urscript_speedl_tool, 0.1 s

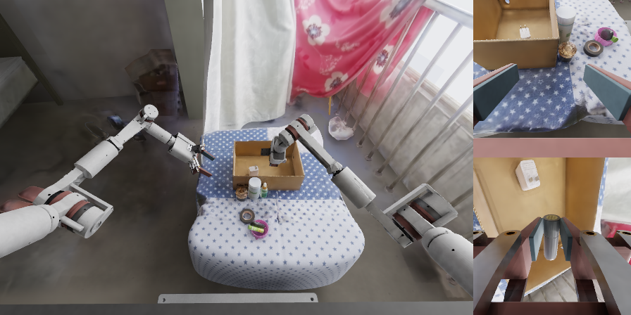R 145 706 618, 3 86 52, 8 -52 85, 21. L -102 713 576, 71 70 -7, -8 -1 -100, 78. Base. Camera 848, 0 75 66, 100 0 0

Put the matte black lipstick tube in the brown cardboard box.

speedl(in_tool([-0.033, 0.026, 0.151, 0.10, -0.10, -0.05]), a=5) # right
rq_move(199) # right
speedl(in_tool([0.000, 0.000, 0.000, 0.00, 0.00, 0.00]), a=5) # left
rq_move(2) # left
set_base([0.000, 0.000, 0.00])
